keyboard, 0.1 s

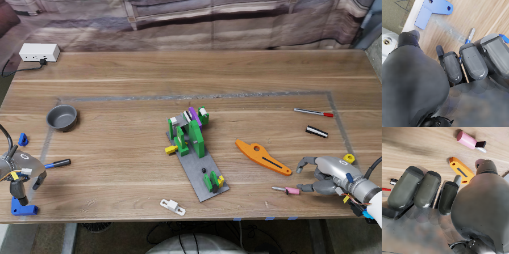R 319 804 371, -45 89 8, -21 -1 -98, 35, tips -44 -139 236, -43 -187 237, -14 -141 137, 7 -140 130, 21 -146 122. L -448 788 319, -43 86 -26, 4 31 95, 40, tips -62 146 220, -62 195 220, -25 149 131, -6 151 126, 10 156 118. Camera 877, 0 82 57, 100 0 0

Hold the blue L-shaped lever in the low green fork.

R> d2 f4 s2 l1 x1 L> a5 f7 s3 q1 z2
